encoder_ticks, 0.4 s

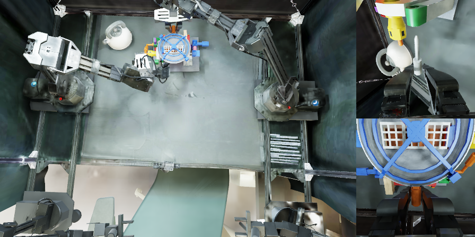R joints -31 43 -46 2 93 57, 267 8 125, -1 -1 -100, -6 100 -1, 14. L joints -3 17 22 41 81 -30, 127 166 91, 67 29 -68, -71 -2 -71, 14. Camera -291 -28 1016, 18 0 -98, 4 -100 0
1698,2543,1522,2066,3103,2697,14,2011,2238,2297,2518,2965,1704,14

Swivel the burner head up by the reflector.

1698,2538,1526,2068,3099,2696,0,2014,2249,2281,2517,2971,1708,0
